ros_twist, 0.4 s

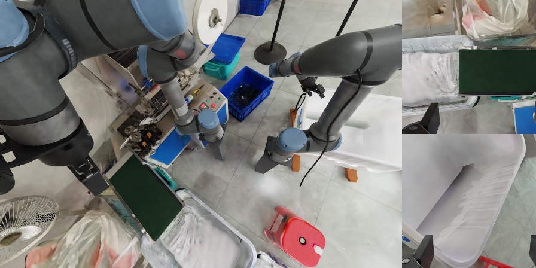R 412 -364 744, -25 -71 -66, -57 -45 69, 88. L -423 288 1360, -43 23 -87, 35 94 7, 87. Camera -344 -23 1658, 29 30 -91, 35 -92 -19

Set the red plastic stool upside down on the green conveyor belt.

right_twist: {linear: {x: -0.200, y: -0.228, z: 0.034}, angular: {x: -0.26, y: 0.35, z: -0.13}}
right_gripper: {position: 0.088}
left_twist: {linear: {x: 0.000, y: 0.000, z: 0.000}, angular: {x: 0.00, y: 0.00, z: 0.00}}
left_gripper: {position: 0.087}
